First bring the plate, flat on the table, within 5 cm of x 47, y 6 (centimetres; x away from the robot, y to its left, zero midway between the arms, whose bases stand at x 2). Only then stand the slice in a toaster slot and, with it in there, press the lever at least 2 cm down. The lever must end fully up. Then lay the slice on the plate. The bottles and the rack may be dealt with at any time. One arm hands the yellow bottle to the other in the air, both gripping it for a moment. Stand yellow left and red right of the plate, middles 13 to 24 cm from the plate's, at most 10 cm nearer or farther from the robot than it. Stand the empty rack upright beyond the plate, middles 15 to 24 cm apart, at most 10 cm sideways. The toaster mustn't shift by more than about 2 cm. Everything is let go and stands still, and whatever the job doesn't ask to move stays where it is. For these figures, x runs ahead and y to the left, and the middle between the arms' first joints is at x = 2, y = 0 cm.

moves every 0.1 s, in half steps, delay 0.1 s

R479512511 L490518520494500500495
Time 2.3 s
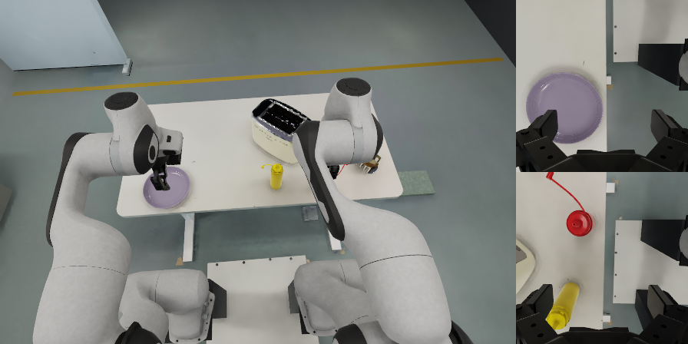C561 R547685359501600500509500400085e556630239 L424688350499600498507498400085e432629232

R459522523 L480536540487500499495
R421542544 L462568575475500497488
R389562560497504501500 L443594609467500498491
R365578570497506501495 L428616635458502497484
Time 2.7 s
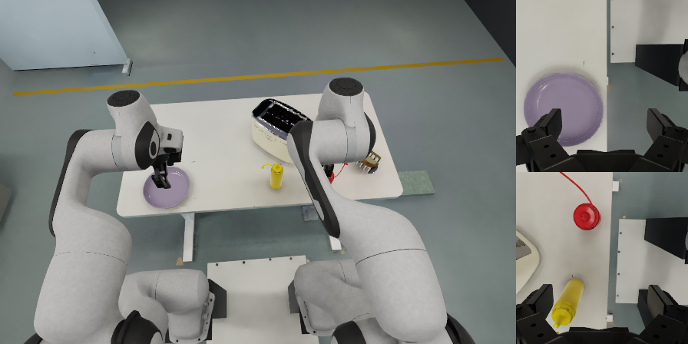C561 R542687362501600502510501401085e555629242 L422692354500600493508493401074e431627240

R354586576495506502495 L420628651454502497490
R364598574495506502495 L419632659451502498483
R376604570495506502500 L417632663449504497491
R413606552495506502500 L418628661449504497484
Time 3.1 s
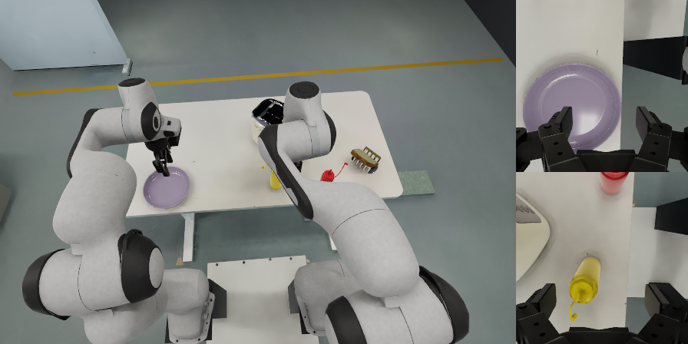C561 R522699372501600502509502400079e553624254 L413710371503597474508474404055e428623272

R446604533495506502500 L419624657449504497491
R472572517497506503500 L420622651449504497484
R487542506499504504500 L422624646452504496492
R492516499 L438616598462504498492
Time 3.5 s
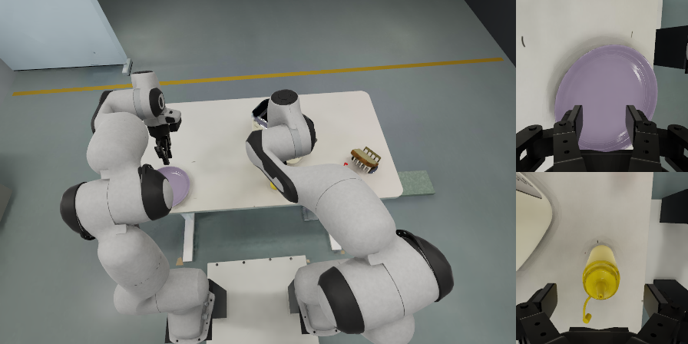C561 R514713378501600499509499400078e550622266 L403728391504588453507453412037e423633308

R493504495 L454608557475504499500
R494502493 L472564528486504499500
R494502493 L482524508492504499500
R497502492 L487494506496504500500
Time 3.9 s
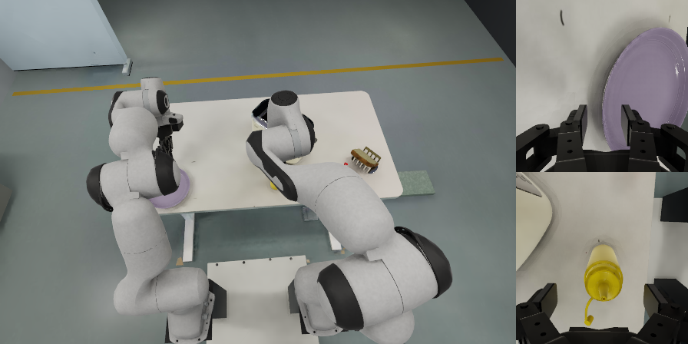C561 R514714378500600499508499400078e550622267 L398745399505582443507442419032e419649328

R497502492 L488484504
R498502493 L489488502
R500502496 L488494498
L491498496
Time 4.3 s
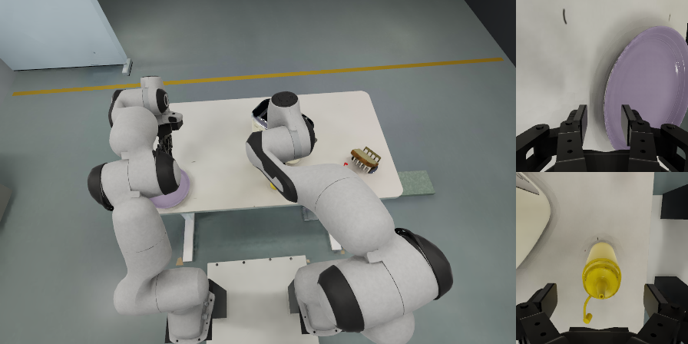C561 R513714377500600500507500400078e550622267 L397744400505582442507442419032e419650329

L494502498
L496504500
L499506502
L499506502
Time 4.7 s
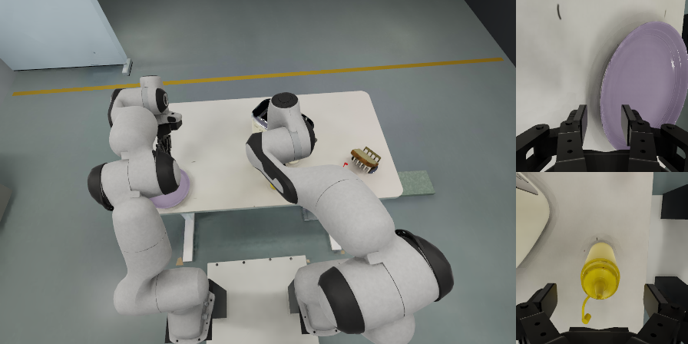C561 R513714377500600500507500400078e550622266 L396744399504581441506441419032e418650329

hold
hold
hold
hold
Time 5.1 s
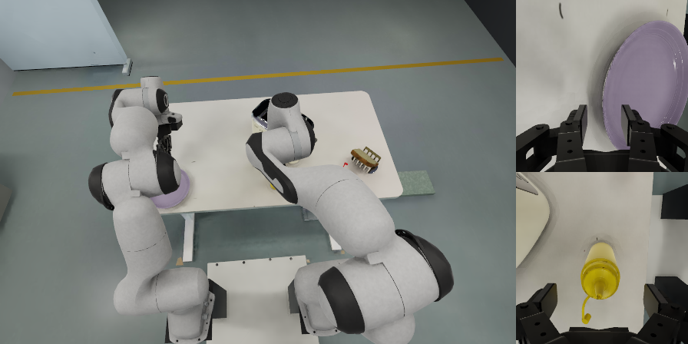C561 R513714377500600500507500400078e550622266 L396744400504581441506441419032e418651329

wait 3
R499518502 L503516486
R499538502 L504534474
R499556502 L506548464
R498570499 L505556459
R496570499 L504542467
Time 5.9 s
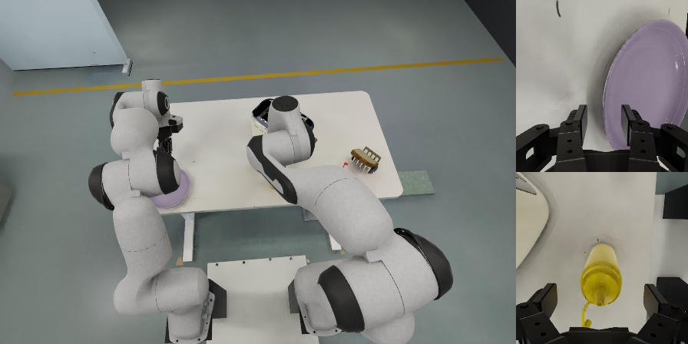C561 R513718377499600501507501400078e550622267 L396748398504580440505440420032e418651329

R496566500 L503524475
R494546500 L501508486
R494526500 L502502488
R494512500499500497460 L502502490506500502468
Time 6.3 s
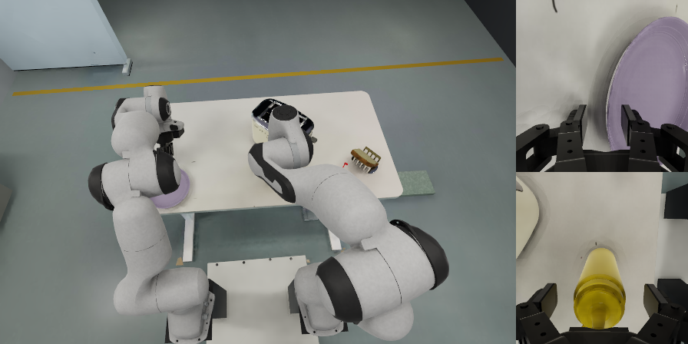C561 R514727377499600500507500400078e550622270 L397752395505579439505439421032e418650329

R495504502501500498460 L502502490506500502468
R495502502501500498460 L502502490504500501470
R495502502501500498460 L504500489502500501480
R497502501499500497460 L503502493500498500490
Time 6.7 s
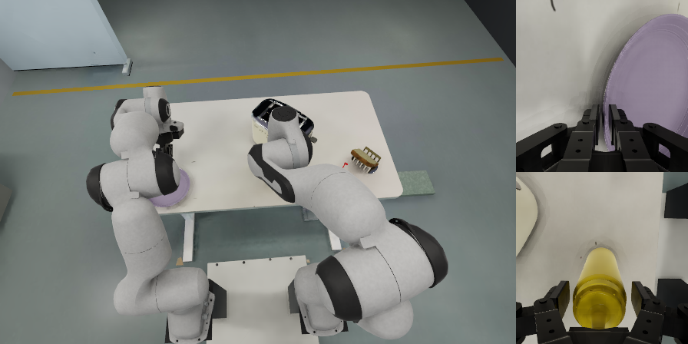C561 R513728377499600500507500400057e550622271 L396752395504581441505441420010e419649328

R499502502499500497460 L502506494500498500494
R501502503498500499460 L503504499498498499494
R502504501498500499460 L502504501498498499494
R502504501498500499460 L501504503
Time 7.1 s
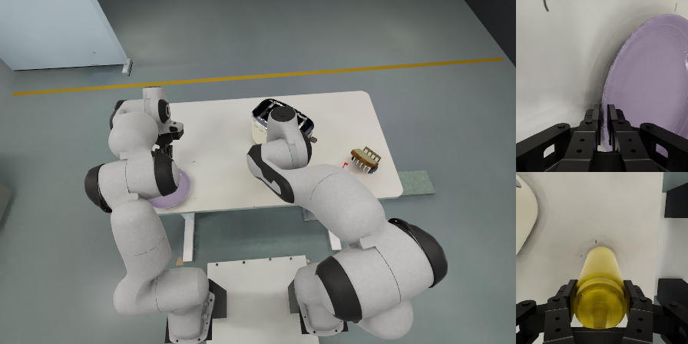C561 R513728377499600500507500400041e550622271 L397751394504581441505441419007e419648327

R502504501 L501504503
R502504501 L501504503
R502502501 L501504503
R502502501 L501504503
R502502501 L501504503
R502502501 L501504503
R502502501 L501504503
R502502501 L501504503
R502502501 L501504503
R504502500 L501504503
R504502500 L501504503
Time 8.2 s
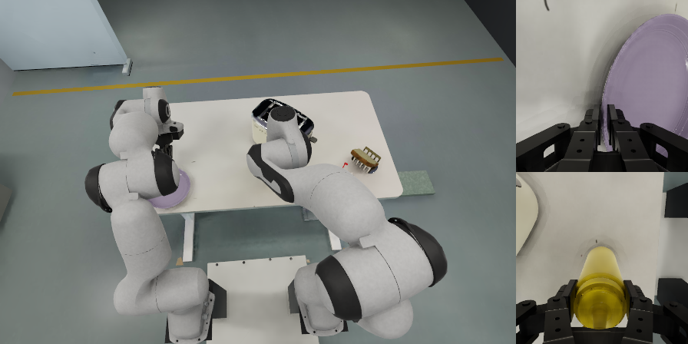C561 R513728377499600500507500400041e549622271 L397752394504581441506441420007e419648327

R504502500 L501504503
R504502500 L501504503
R503472499 L507480503
R502442501 L511454504
R478414502501504498490 L551450511
R455390504503508499490 L589446520
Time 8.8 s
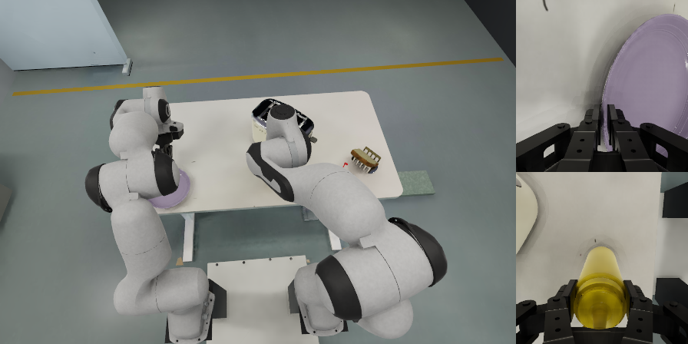C561 R512725377500600499506499400041e549622271 L397751394504580440506440420007e419648327

R422398502503512499490 L628456524
R397414501503514499490 L647464525
R380434499500518500490 L652470523
R373450502499518502490 L648472521
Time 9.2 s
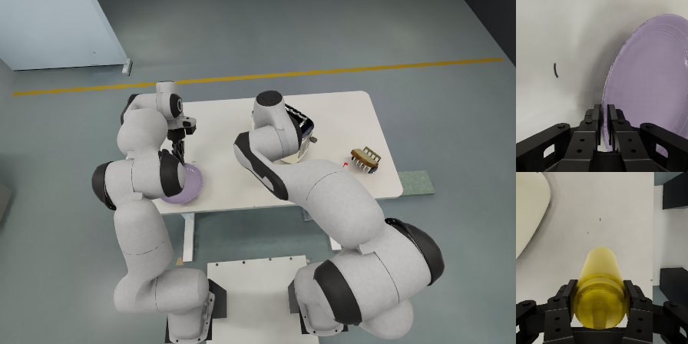C561 R501713378500600501500501400041e548622271 L414748397504580441506440420007e423648328

R380460505497518501490 L641474523
R391466509497516501490 L638476526
R430474509496512500490 L637480528
R464480510498506499490 L638482530
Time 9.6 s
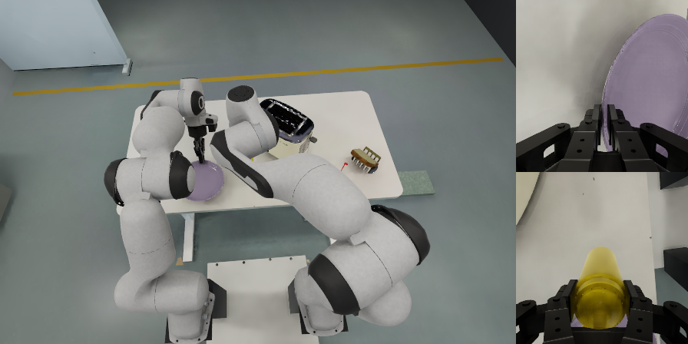C561 R485709378499600501492501400041e546622276 L433747400504581441506441420007e429648328

R491484507 L637486530
R502484505 L632488530
R506482502 L598502525
R506482500 L566516519
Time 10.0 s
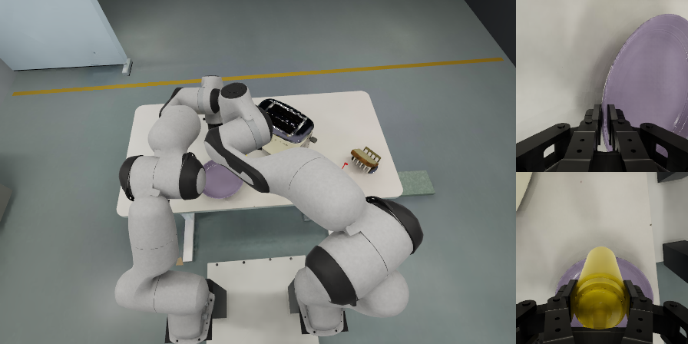C561 R480708379499600499490499401041e545622280 L455747403504581441506441420007e435653331

R504484500 L531524514
R504488500 L513526511
R503494497 L508512512
R503498497 L509500514
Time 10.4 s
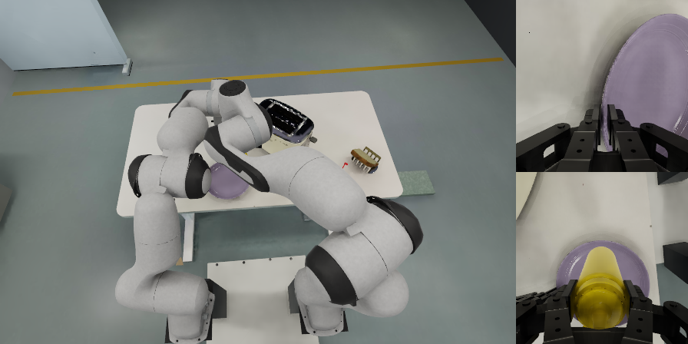C561 R480706380500600500490500401041e545622280 L460752404503580439506439421007e438656334

R504500495 L509498514505500498525
R501500496 L509500514505500498525
R501500496 L509500514505500498525
R501500496 L509496514505500498515
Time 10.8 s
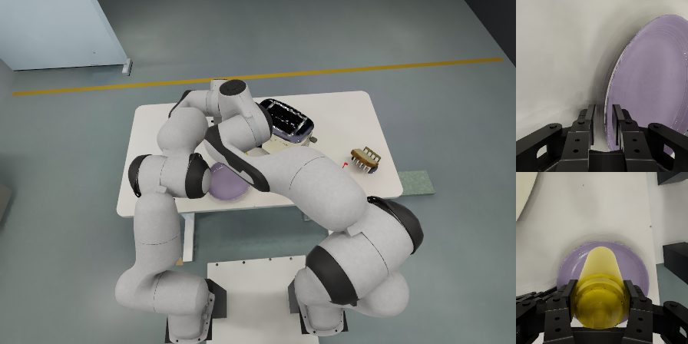C561 R480706380500600500490500401041e545622280 L460752404504579439506439421021e438657334

R503502497 L508494514505500498506
R503502497 L507494509
R503504497 L506494502
R503502499 L505496498
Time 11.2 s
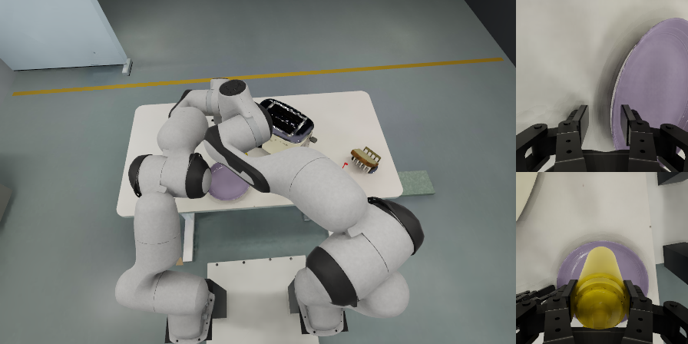C561 R480706379500600500490500401041e545622279 L461752406504581441506441420032e438657335

R501502498 L503500497
L501500496
hold
hold
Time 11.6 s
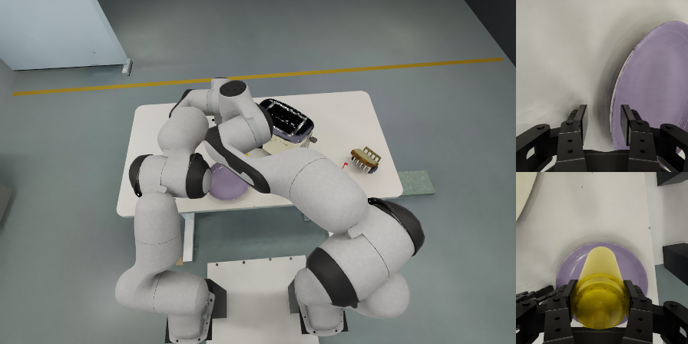C561 R481706379500600500490500401041e545622279 L461752406504581441506441419032e438657335

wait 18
L496474516
L496450533
L494420526508494484507
L496400516519490467507
L496402481528484451514
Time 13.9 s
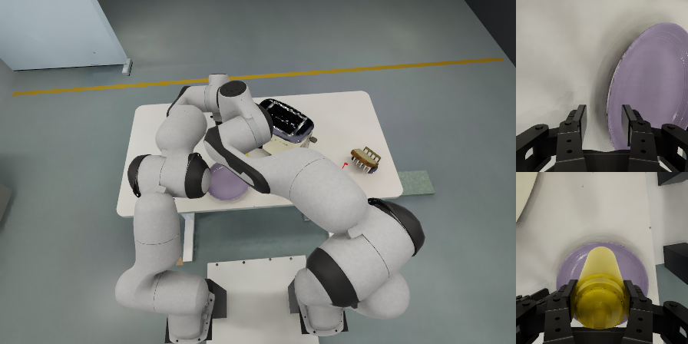C561 R481706379500600500490500401040e545622279 L461747408508582443504442418036e436655333

L494410450536480441509
L491422419538476435516
L492430398541476434509
L496438389541476434515
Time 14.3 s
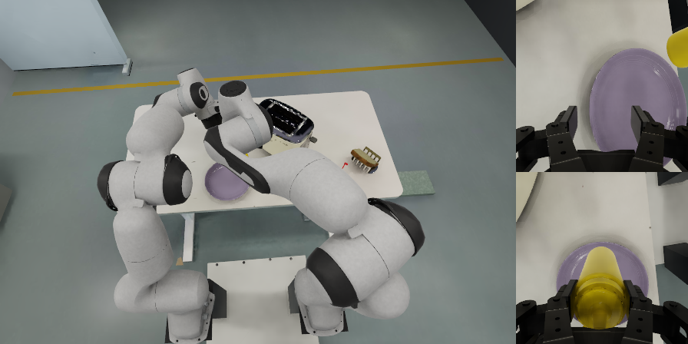C561 R481706379500600500490500401040e545622279 L460735407535583457498454411050e429643323

L499440388542476437508
L502440391542476437515
L501440397544474438509
L505442403544474438513
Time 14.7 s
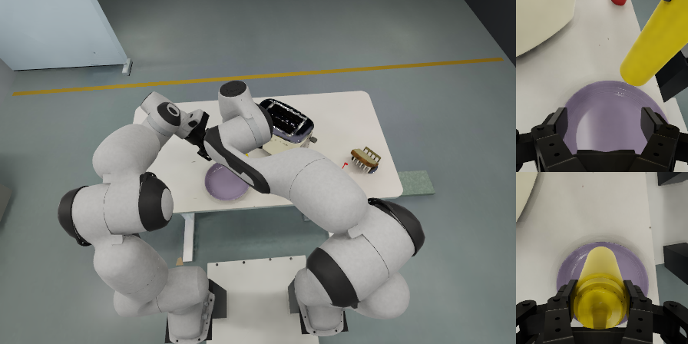C561 R481706379500600500490500401040e545622279 L459724392572567481497476403071e425628298

L511444410544474438506
L545468429536480452510
L577488446526488465505
L604508470514496480500
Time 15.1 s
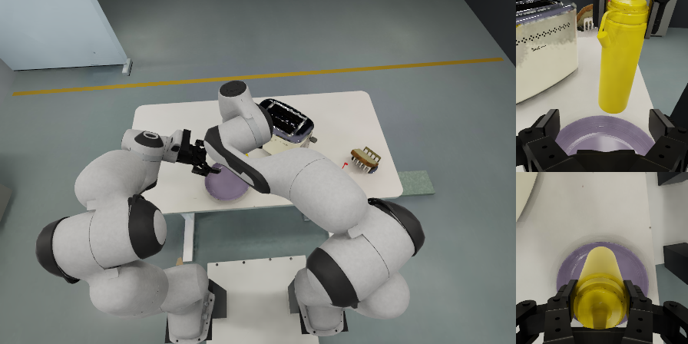C561 R481706379500600500490500401040e545622279 L461718381590543503506495400083e426623283

L616522489508500490500
L613528503
L606530509
L570520512
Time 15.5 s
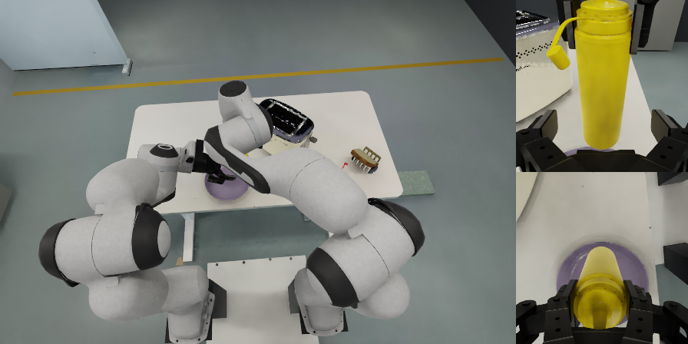C561 R481706379500600500490500401040e545622279 L476721378593537507508499400085e429622281

L542514514
L518506514502502501460
L509502514502500501460
L509500514502500501460
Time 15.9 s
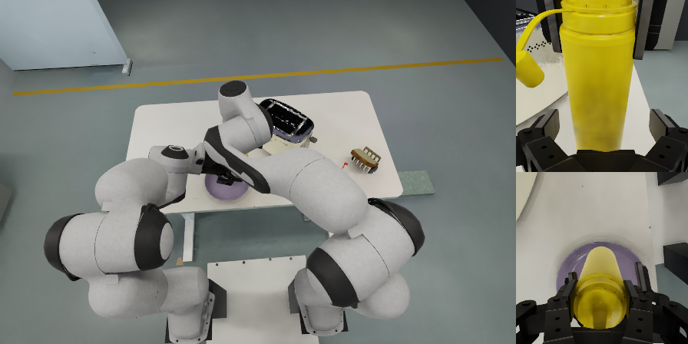C561 R481706379500600500490500401040e545622279 L482724377592537506507499400077e430623282

L510498513503502499460
L511498511503502499460
L511498511500502500460
L513498505500504500460
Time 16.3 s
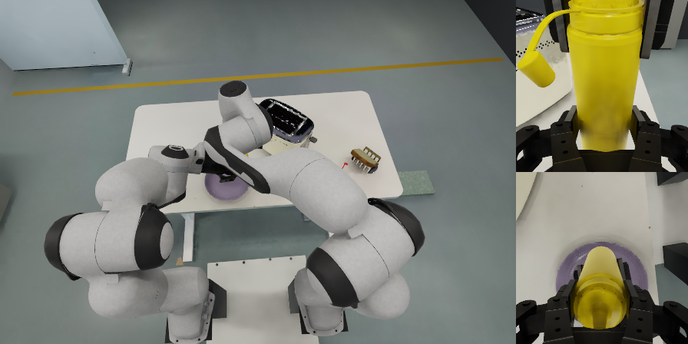C561 R481706379500600500489500401040e545622279 L481724379592538508508500400043e430623282

L511498504500502500460
R496498500 L509498504500502500460
R494498500 L507498503500502500460
R494498500 L506498502
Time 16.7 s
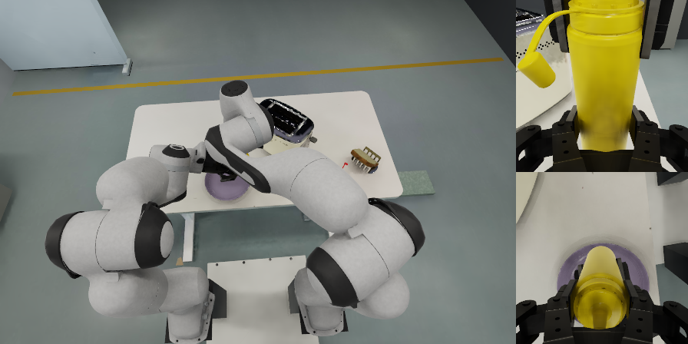C561 R481706379500600500489500401040e545622279 L482724379592538507507500400042e430623283

R494498498 L506498500
R493498497 L506498500
R493498497 L506498500
R493498497 L506498500
R493498497 L506498500
R493498497 L506498500
R493498497 L506498500
R493498497 L506498500
R493498497 L506498500
R493498497 L504498500
R493498497 L504498501
R493498497500498500538 L504498501
R493498497500498500538 L504498501
R493498497500498500538 L504498501
R496498499500500500530
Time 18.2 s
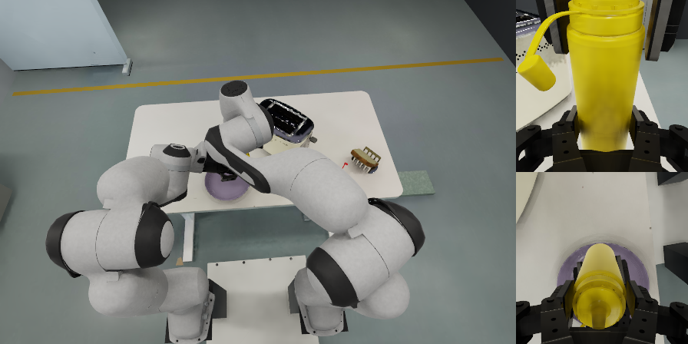C561 R481706379500600500489500401048e545622279 L483724379592538507507500400042e430623283

R501498503500500500521 L494500500
R505498504498502499513 L491500501
R505498504498502499505 L492500499
R505498504 L492500499
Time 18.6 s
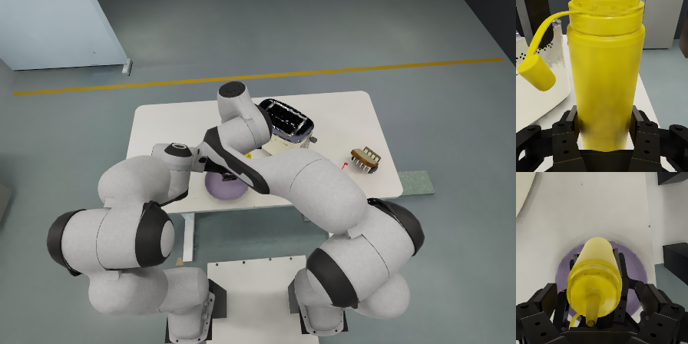C561 R480706379500600500490500400078e545622279 L484724379593537506506501400042e430623284

R505500504 L492500499
R505500504 L492500499
R506502502 L494500498
L498500495
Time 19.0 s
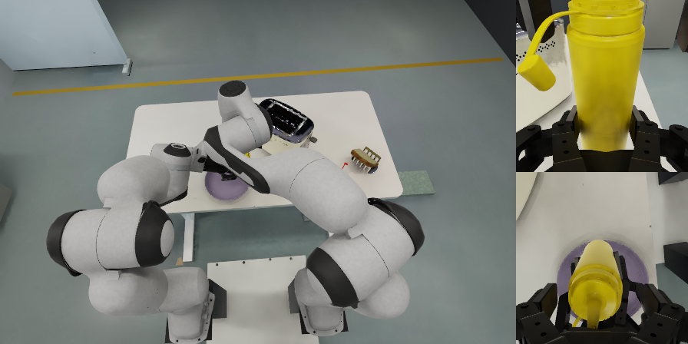C561 R480706379500600500490500401078e545622279 L483724380592537506507501400042e430623284

L500500496
L502500494
R501472498 L502498494
R500446500 L501498496
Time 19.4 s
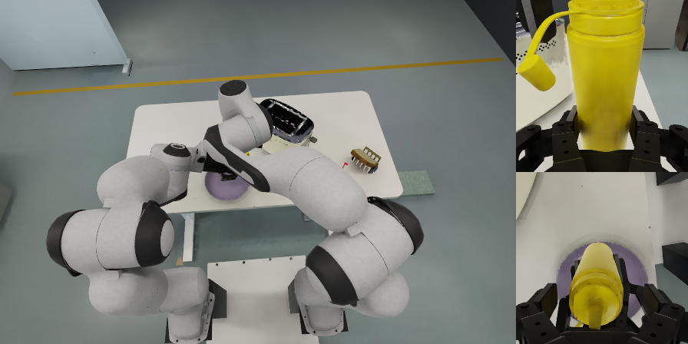C561 R481706379500600499489499401078e545622280 L483724380592537507507500400042e430623284

R520416497 L472498494
R543398495 L441498492
R593428487 L390502490
R635464479 L354504484
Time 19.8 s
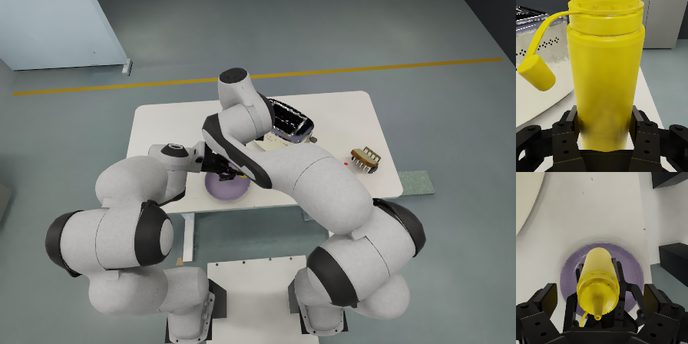C561 R483696380501600498488498401078e546622278 L479724380592538508508500400042e429623284

R663498473 L329512483
R676522466 L322518484503506497490
R678532458 L322526489503506497490
R675532454504496501500 L325534496501508496490
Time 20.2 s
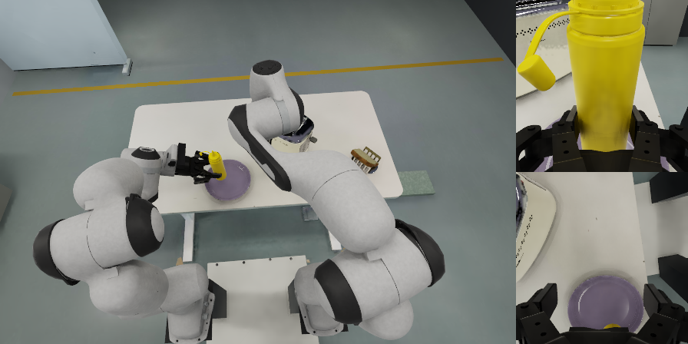C561 R506693379501600497488497401078e549622269 L454725377592538510511499401042e424623285

R672532455506496502500 L331538499501510496490
R670530459508496501500 L336540503501512498490
R673530464509496499500 L374552505501512498490
R674532467510494497500 L410564506501512498490
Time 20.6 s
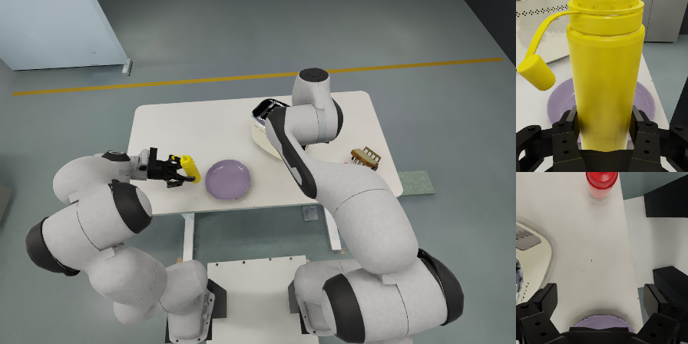C561 R532696375499600495487495401078e552623260 L428730376592538511512499401042e416626292

R662548471510494497500 L453568505501512496490
R648566474510494497500 L480566503501512496490
R599584478508494495500 L494560500503512497490
R556596483508494495500 L496556500503510497490
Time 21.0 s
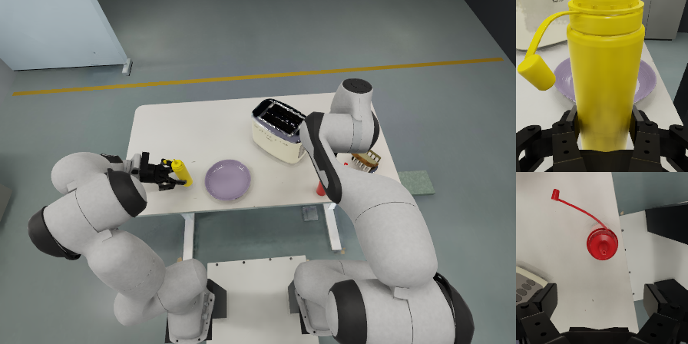C561 R556702372497600497487496401078e554624254 L420739376592538510511498401042e410630300

R521572489507494494500 L495540502504510500490
R507546492507494494500 L494526504504508500490
R506522496507494494500 L493516506504506501540
R506510500507494494500 L493508506504506501540
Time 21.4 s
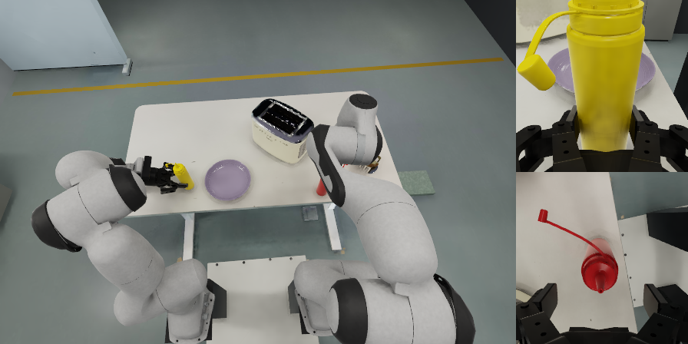C561 R560711370497600497487496401078e554624254 L420744376593537508510498400042e408633304

R506506500507494494500 L493506506504506501540
R506506500507494494500 L493508506504506501536
R503506497506494496500 L497508503504506501527
R500504494503496497500 L498508499502506501517
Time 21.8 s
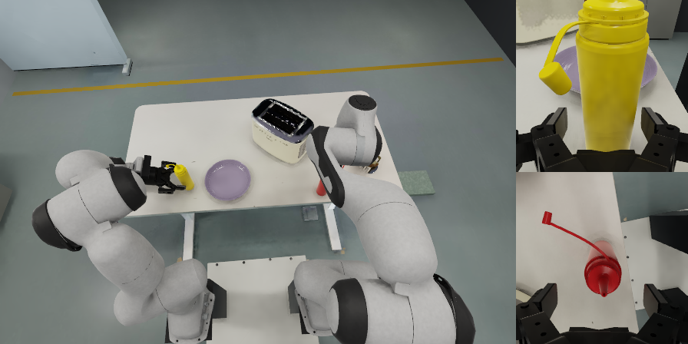C561 R561712371499600498488498401078e554624254 L420744377593537508509499400068e408633304

R498502493 L501506498500504500509
R497498497
hold
L501496498
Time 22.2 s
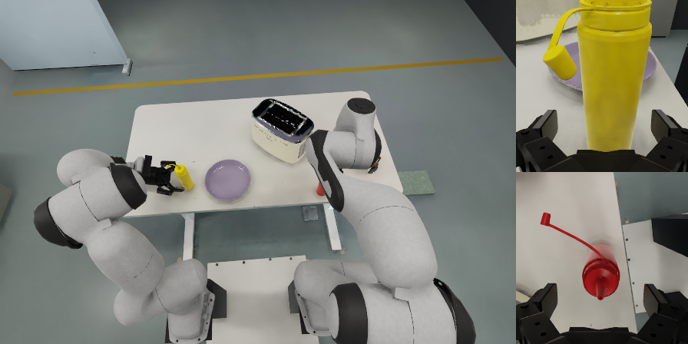C561 R561713370500600499489499401078e554625252 L420745377592538506507500400085e408634305

L501496498
L501496498
L501496498
L499496497
L478488496
L457480496
L425468494
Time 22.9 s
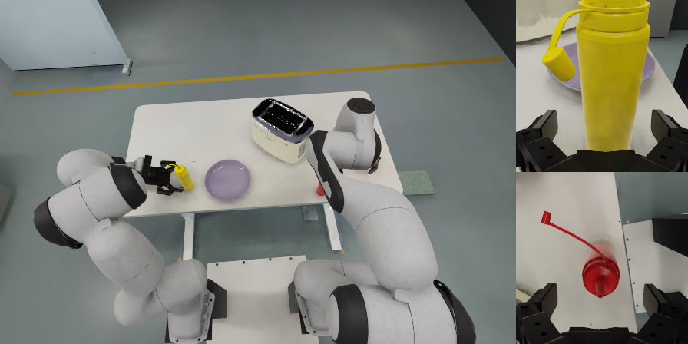C561 R561712370500600500490500401078e554625252 L419745376593537506506500400085e407634305

L402460492
L387452488
L382450484
L396454485
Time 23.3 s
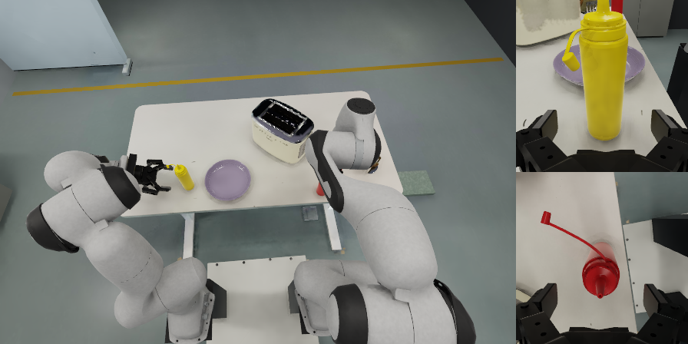C561 R561712370500600500490500401078e554625252 L406738374593537506506502400085e404634303

L413462487
L446478494
L474492501
L492500505
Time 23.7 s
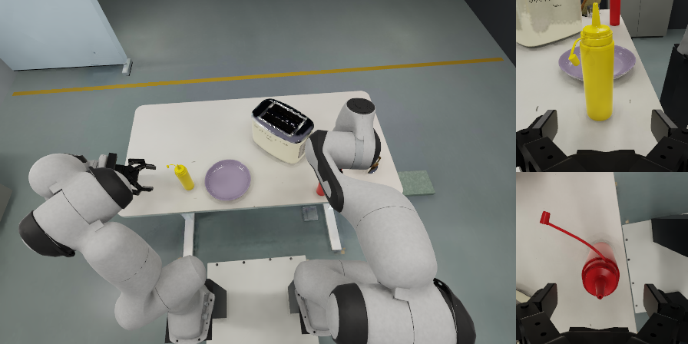C561 R561713370500600499490499401078e554625252 L393732371592537507507502400085e401635302

L500504506
L500504504
L500502504
hold
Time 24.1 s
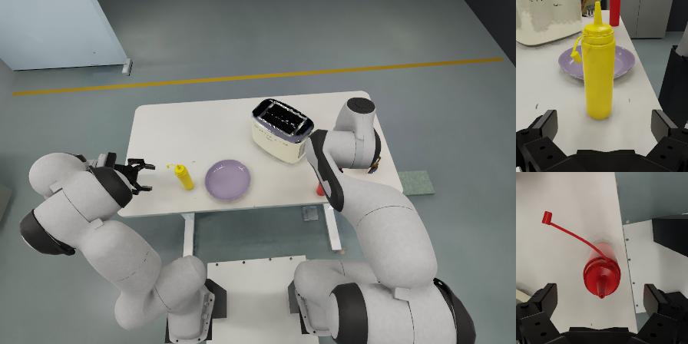C561 R561712370500600500490500401078e554625252 L392732372593537506507500400085e400635303

hold
L498496499
hold
hold
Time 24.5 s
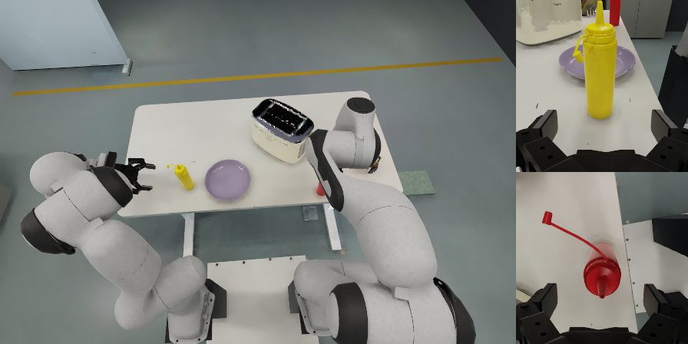C561 R561712370500600500490500401078e554625253 L392732372593537506506499400085e400636304

hold
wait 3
R499520497
R499538497
R499558497
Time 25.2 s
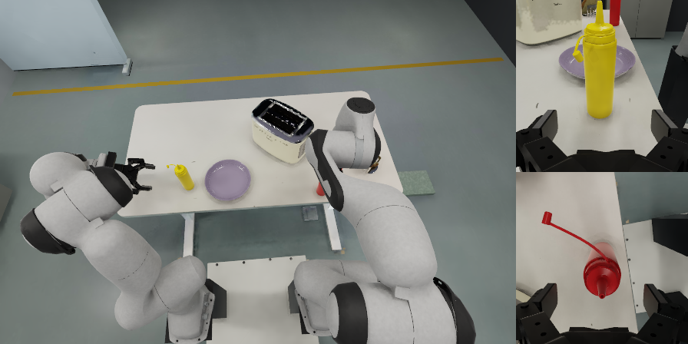C561 R561713370500600499489499401078e554625253 L392732372593537506507499400085e400636304

R499572497
R501574498
R501570498
R501548498
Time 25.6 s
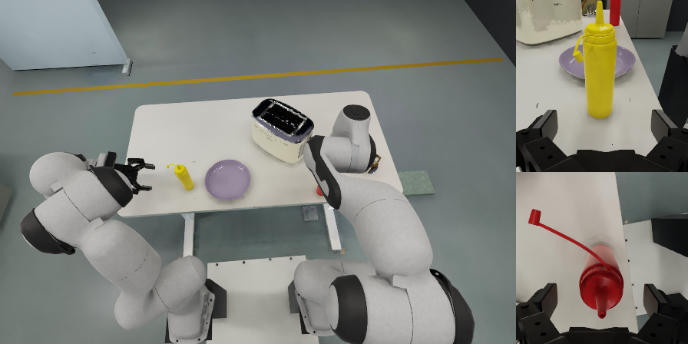C561 R561721370500600498490498401078e554624256 L392732372593537506507499400085e400636303

R501528498
R503512499504500500460
R503506499504500500460
R501504496504500500460
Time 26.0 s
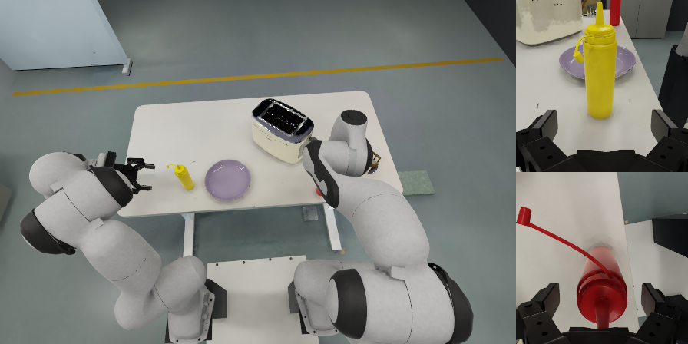C561 R560726370500600498490498401069e554623258 L392732372593537506507500400085e400636303

R502504494502500501460
R502500494502500501460
R501498496502500501460
R501498496502500501460
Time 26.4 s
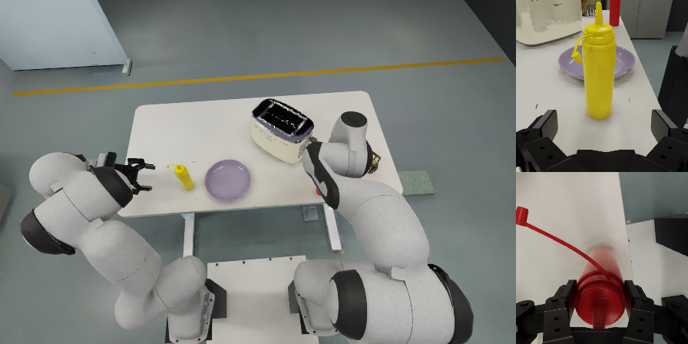C561 R561726370500600499489499401043e554623257 L392732372593537506507499400085e400635303

R501500498500500500460
R500498500500500500460
hold
hold
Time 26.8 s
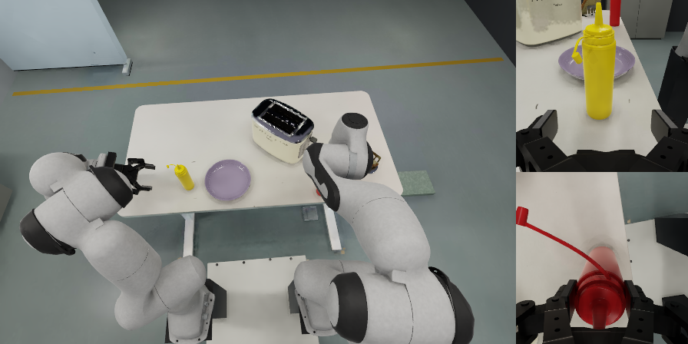C561 R561726370500600500489500401042e554624256 L392732372593537506507499400085e400635303

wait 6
R499472502
R497446501
R461428511500512500490
R422422519498526499490
R374444531497540501490
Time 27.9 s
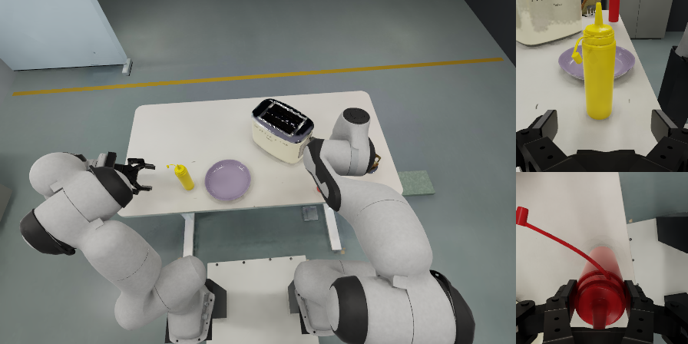C561 R560720371500600501486501401042e554624255 L392732372593537506507499400085e400635303

R339468538495550502490
R324490543495554502490
R322502549492558503490
R324508554492558505490
